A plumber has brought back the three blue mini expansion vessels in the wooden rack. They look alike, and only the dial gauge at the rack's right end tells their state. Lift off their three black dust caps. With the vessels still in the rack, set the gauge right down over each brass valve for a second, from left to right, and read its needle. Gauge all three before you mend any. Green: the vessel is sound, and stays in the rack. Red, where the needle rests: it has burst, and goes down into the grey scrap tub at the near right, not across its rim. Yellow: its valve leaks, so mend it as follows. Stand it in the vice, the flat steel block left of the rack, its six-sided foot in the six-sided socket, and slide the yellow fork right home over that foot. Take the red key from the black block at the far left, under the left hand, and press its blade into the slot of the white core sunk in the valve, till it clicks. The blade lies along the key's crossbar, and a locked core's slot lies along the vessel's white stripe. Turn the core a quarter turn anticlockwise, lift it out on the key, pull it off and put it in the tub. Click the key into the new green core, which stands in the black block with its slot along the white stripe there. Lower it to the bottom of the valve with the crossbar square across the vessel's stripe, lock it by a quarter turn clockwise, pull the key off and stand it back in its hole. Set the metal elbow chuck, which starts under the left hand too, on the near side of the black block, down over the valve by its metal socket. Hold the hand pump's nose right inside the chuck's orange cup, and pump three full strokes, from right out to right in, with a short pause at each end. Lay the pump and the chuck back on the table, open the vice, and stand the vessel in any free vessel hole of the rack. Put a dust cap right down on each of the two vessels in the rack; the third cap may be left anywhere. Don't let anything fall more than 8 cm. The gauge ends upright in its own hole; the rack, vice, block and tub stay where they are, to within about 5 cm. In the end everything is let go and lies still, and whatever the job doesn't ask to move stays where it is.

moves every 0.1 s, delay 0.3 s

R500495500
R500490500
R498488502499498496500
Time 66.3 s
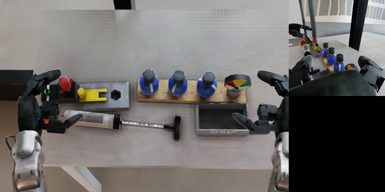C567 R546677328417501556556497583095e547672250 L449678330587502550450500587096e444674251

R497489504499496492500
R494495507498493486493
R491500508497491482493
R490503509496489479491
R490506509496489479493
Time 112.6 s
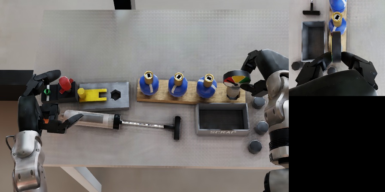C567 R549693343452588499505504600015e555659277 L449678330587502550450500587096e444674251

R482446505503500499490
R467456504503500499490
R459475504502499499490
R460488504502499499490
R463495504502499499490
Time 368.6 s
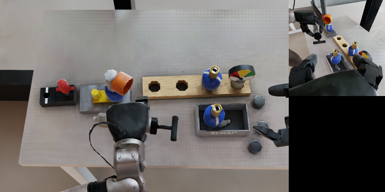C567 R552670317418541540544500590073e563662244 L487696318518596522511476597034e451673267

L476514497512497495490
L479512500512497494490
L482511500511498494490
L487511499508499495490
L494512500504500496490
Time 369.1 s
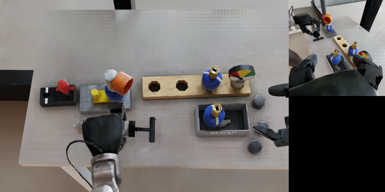C567 R552670317418541540544500590073e563662244 L475701317520590538503461592034e445674254

L499514500502500497490
L501516499
L503513498
L504511499
L506510499499501497490
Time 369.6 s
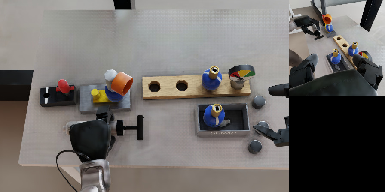C567 R552670317418541540544500590073e563662244 L469706319522585548499451587034e444674250

L507510499499501497490
L506511498499502498490
L506509498
L506506498
L507503497499501497490
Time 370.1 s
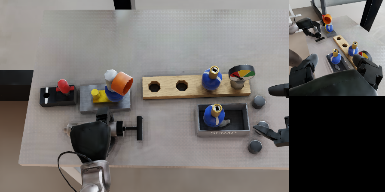C567 R552670317418541540544500590073e563662244 L468710320522584549498450587034e445674251

L507502497498501497490
L506502497498501498490
L506503496
L506503496
L505502497
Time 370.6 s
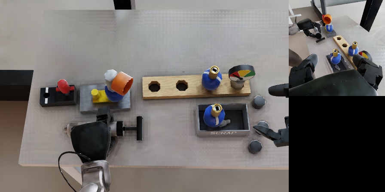C567 R552670317418541540544500590073e563662244 L468711320522584549498450587034e445674251

L504502498
L502502498
L500502499
L500502499
L500502499
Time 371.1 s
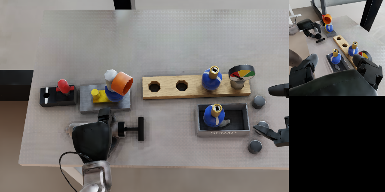C567 R552670317418541540544500590073e563662244 L469711320523584548498450587034e446674251

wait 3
L500501499500500500525
L500501499500500500525
L500501499500500500519
L499501499499500500513
L499501499499500500510
L499501499499500500509
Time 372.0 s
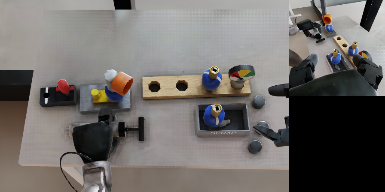C567 R552670317418541540544500590073e563662244 L470711320524584549498450587041e446674251

L499501499499500500508
L499501499499500500508
L499493496500499500508
L499486492500499500508
L496466487501500501508
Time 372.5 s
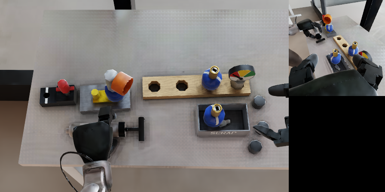C567 R552670317418541540544500590073e563662244 L470711320524584549499450587045e445674251

L494449486503501501507
L492434493505502500505
L491430500503504497505
L493439511498508495500
L497448521495511492500
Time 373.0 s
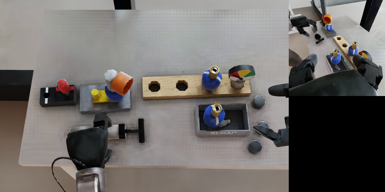C567 R552670317418541540544500590073e563662244 L468703313524588542499457590048e440672246

L502459528492513490500
L503467529490514490500
L504471530490514490500
L502474530490514490500
L502474531490514490500
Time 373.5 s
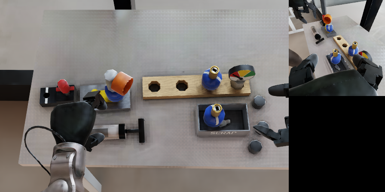C567 R552670317418541540544500590073e563662244 L467684317538589525511469594049e430665254

L501473532490514491500
L501473533490514491500
L501474532490513490500
L501476532489513489500
L503477531490513489500
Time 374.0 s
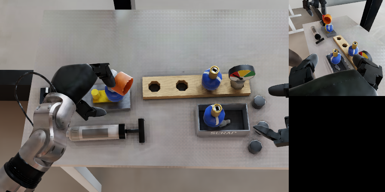C567 R552670317418541540544500590073e563662244 L470676328552585494531488594049e429659270

L501481523495508492500
L500494516498505495500
L501500514500503496500
L503499515501504495500
L501496513503502496500
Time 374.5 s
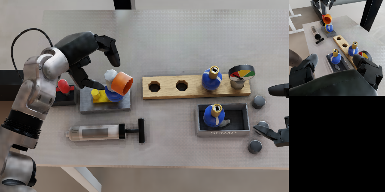C567 R552670317418541540544500590073e563662244 L471672338557576468547502588049e434652284

L501494511504501497500
L502493510506500497500
L503493510506500498500
L502493510507499498500
L502494509506499498500
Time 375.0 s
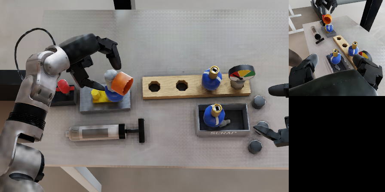C567 R552670317418541540544500590073e563662244 L471678340557572460551507586049e437652286

L502492510507499498500
L501490509506499498500
L501488509506498499500
L502487509506498498500
L501486509506498498500
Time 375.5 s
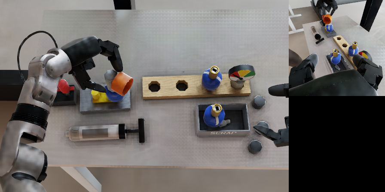C567 R552670317418541540544500590073e563662244 L472680340558571460551506586049e438653287

L501486510506499498500
L501487508506499499500
L500491506504499499500
L500495503
L499498502
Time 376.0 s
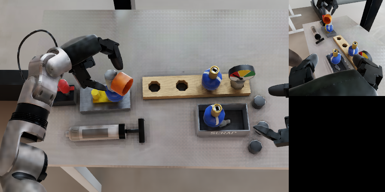C567 R552670317418541540544500590073e563662244 L472679341559572463551503586049e438653287

hold
hold
hold
L501504500501502500500
L502509500501504501500
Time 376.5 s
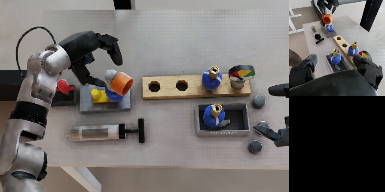C567 R552670317418541540544500590073e563662244 L472677342559572465550501587049e438652287

L502514500500504501500
L502516499500504501500
L501516498500503501500
L501514498
L502510498
L502509498
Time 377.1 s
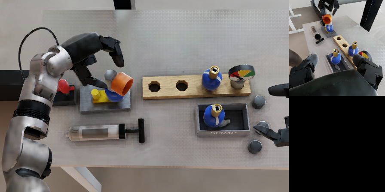C567 R552670317418541540544500590073e563662244 L472681342558573464553500585049e440652289

L502509499
L502511498
L501509498
L501506498
L501504498
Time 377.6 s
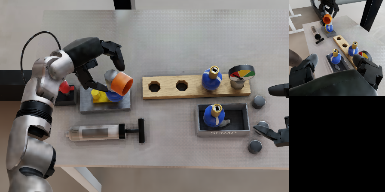C567 R552670317418541540544500590073e563662244 L472685342557574464554499584049e442652289

L502502499499502500465
L502502499499502500465
L502503498499501501474
L501502498499501501489
L501502498499501501489
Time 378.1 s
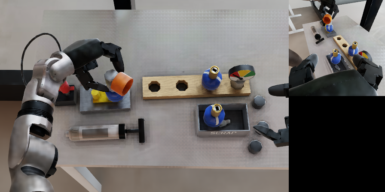C567 R552670317418541540544500590073e563662244 L472686342557573463555499584037e442652290

L499502499499500500489
L500502499
L500502499
L500502499
L500502499
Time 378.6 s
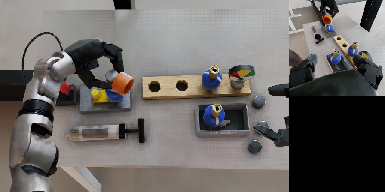C567 R552670317418541540544500590073e563662244 L472686342556574463556499583030e443652290

hold
L500502499
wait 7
L500495499
L500489499
L500483499
L500479502
L500472503503501499490
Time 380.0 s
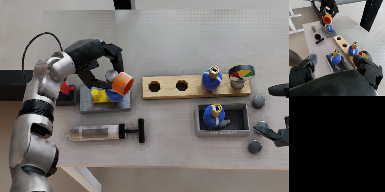C567 R552670317418541540544500590073e563662244 L472686342556574463555500583030e442652290

L500468505504501498490
L500469505504500498490
L500472505504499498490
L497476504505498498490
L493481503505496498490
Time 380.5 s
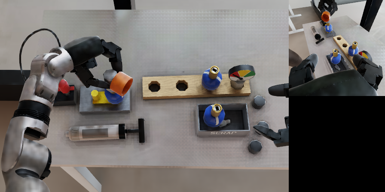C567 R552670317418541540544500590074e563662244 L472681340555573459555505583030e439652288

L484486499505492498490
L478489497505489498490
L470489494506485498490
L467489493507483498490
L472486495507485499490
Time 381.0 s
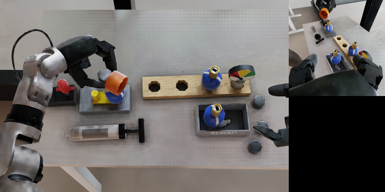C567 R552670317418541540544500590074e563662244 L468679338557573462550506586030e435653285

L472486496507485499490
L468487494507484499490
L470489495507485499490
L469487496508485500490
L466488495508483500490
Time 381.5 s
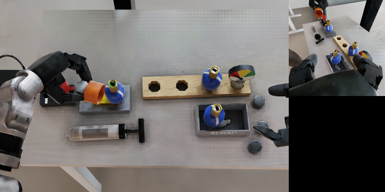C567 R552670317418541540544500590074e563662244 L455681332564573475529506595030e427655273

L467488495507485501490
L467487496507485501490e490492479
L464488495507483501490
L466490495506485501490
L469496497507486501490
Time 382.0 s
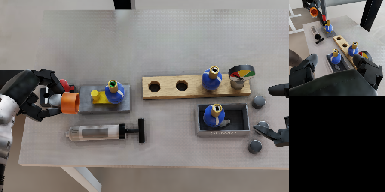C567 R552670317418541540544500590074e563662244 L442683326568572491507506600030e422656261

L468503497507486503490
L471506497506488503490
L480512501506492503490
L488517505506496502490
L491521504505498503490
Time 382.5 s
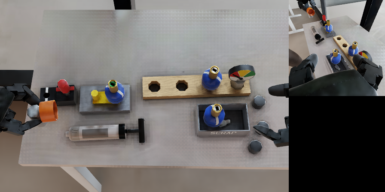C567 R552670317418541540544500590074e563662244 L430687321569572506485506599030e421655254

L494513504504500503490
L494509504504500503490
L495507505504500503490
L496507505504500503490
L496503505504501503490
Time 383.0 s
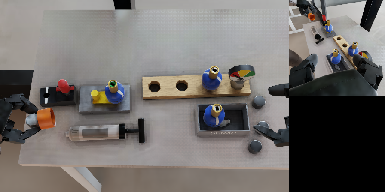C567 R552670317418541540544500590074e563662244 L427697320568572512479504598030e424659253

L496501505504501502490
L496500505504500502490
L496501505504500502490
L496501505504500503490
L496501505504500503490
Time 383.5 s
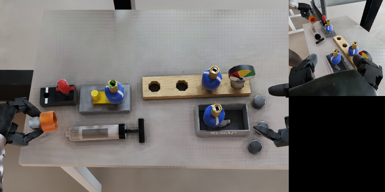C567 R552670317418541540544500590074e563662244 L427702320568572512479503598030e425661255

L496498505503500502490
L496495505503501502490
L496493505503501502490
L497493505503501502490
L496493505503500502490
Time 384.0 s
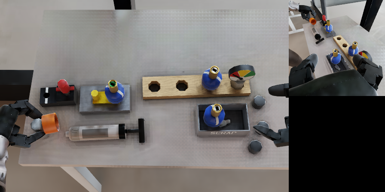C567 R552670317418541540544500590074e563662244 L427705320568573512479503598030e426662256

L496493504503500502490
L497493504503500501490
L497494504503500501490
L498496502
L498498501
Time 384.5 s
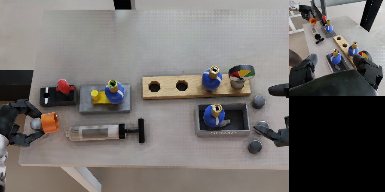C567 R552670317418541540544500590074e563662244 L426705321567573512480502598030e426662256

L499499501
hold
hold
L499503500499501498490
L498506501499502497490
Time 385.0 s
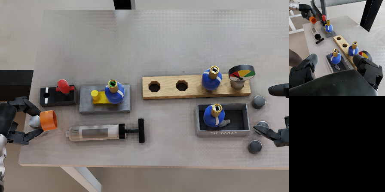C567 R552670317418541540544500590074e563662244 L426704322567573514480500598030e426661257

L499507500499503496490
L502507498498502497490
L503505497
L504503498
L504503498
L504502498
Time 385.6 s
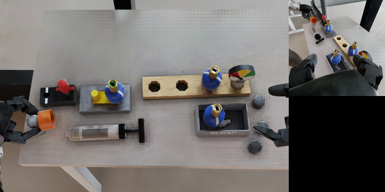C567 R552670317418541540544500590074e563662244 L424705322569572513481501598030e426661260

L503502499
L502501499
hold
hold
hold
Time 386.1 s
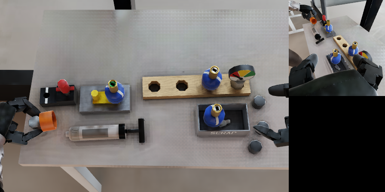C567 R552670317418541540544500590074e563662244 L425705322569571511482502598030e426661259

L500500500500500500526
L500500500500500500526
L500500500500500500520
L500500500500500500513
L500500500500500500510
L500501500500500500508
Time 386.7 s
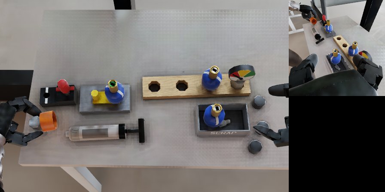C567 R552670317418541540544500590074e563662244 L425705322569571512482502598039e427661259

L500501500500500500506
L499501500500500500505
L500500500500500500505
L500500500500500500505
L500492500500500501505
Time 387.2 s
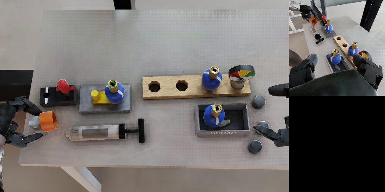C567 R552670317418541540544500590074e563662244 L425705322569571512482502598045e426661259

L500484499500500500505
L501465500500500501500
L501449504
L516448512499497507500
L530455519498495512500
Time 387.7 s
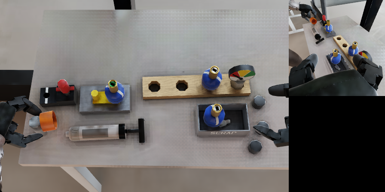C567 R552670317418541540544500590074e563662244 L426703321569572510482503598046e425661258

L536474521496493516495
L534489519495493519495
L524500513495493516500
L525503512495493516494
L526503515496493517494
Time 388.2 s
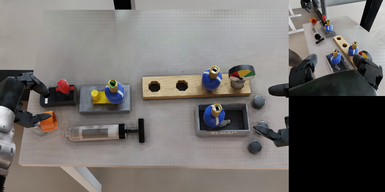C567 R552670317418541540544500590074e563662244 L436685328559580511479502598046e423656259

L524501515497494516500
L520505512496494516495
L519504513496494516500
L520505514497494515495
L516506512498494514500
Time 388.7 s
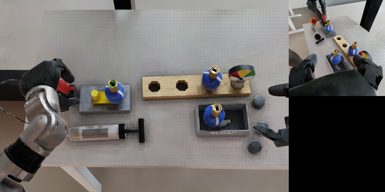C567 R552670317418541540544500590074e563662244 L450685335541591509472503596041e430657275

L510515509498495511500
L505517509500496509500
L500513506501498506500
L498510505503499504500
L497510504503500503500
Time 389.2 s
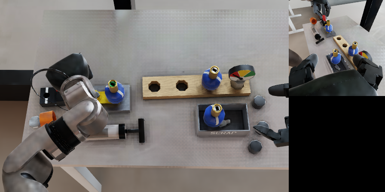C567 R552670317418541540544500590074e563662244 L460689339525597505466504594037e441656286

L499510505503500501500
L498505506503500501500
L499504505503500501500
L499503505503500502500
L500504504503500501500
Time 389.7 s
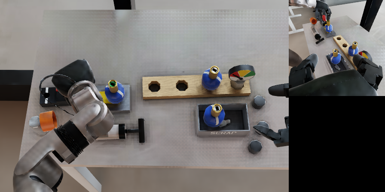C567 R552670317418541540544500590074e563662244 L460696339521598504465503594037e444660285

L499504505503500501500
L499504504
L499501505
L500498504
L500497504
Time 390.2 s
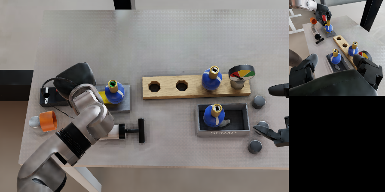C567 R552670317418541540544500590074e563662244 L460699339522597505465503594037e445661284

L500496504
L500496504
L500496503
L499496503
L500497502
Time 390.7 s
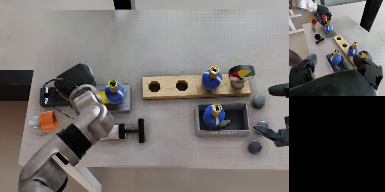C567 R552670317418541540544500590074e563662244 L460700339522597505465503594037e445662283

L500498502
hold
hold
hold
hold
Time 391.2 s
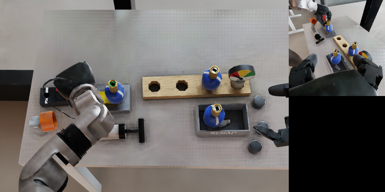C567 R552670317418541540544500590074e563662244 L459700340521598507465501594037e446662283

L501506500
L501512500
L501517500
L499519499
L499513499
L499508498
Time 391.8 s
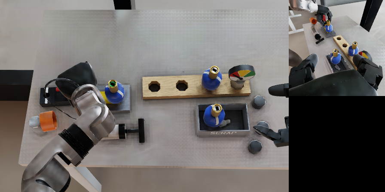C567 R552670317418541540544500590074e563662244 L460701341521598508466500594037e447662283

L499504498499499500474
L500503497499499500474
L500503497498500500481
L499503498499500500493
L500503498
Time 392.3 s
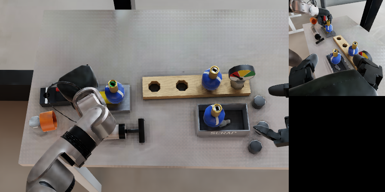C567 R552670317418541540544500590074e563662244 L460705341520598508465499594024e448664283

L500502498
L500502498
L495502497
L489502497
L485502498
L485502498
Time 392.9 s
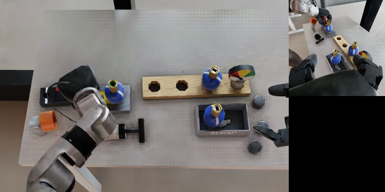C567 R552670317418541540544500590074e563662244 L460705341520598508465499594014e448664282

L488502498
L491502498
L491502498
L490502498
L488502498
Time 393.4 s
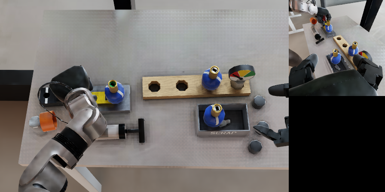C567 R552670317418541540544500590074e563662244 L455705341520598508467499594014e445663281

L489502498
L492501498
L495501498
L496501498
L496501498
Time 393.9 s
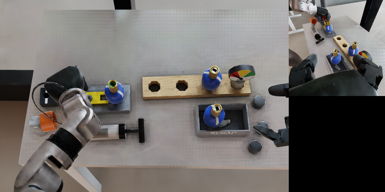C567 R552670317418541540544500590074e563662244 L453705341521598508467499594014e443663281

L496501498
L497501499
L497501499
L497501499
L498501499
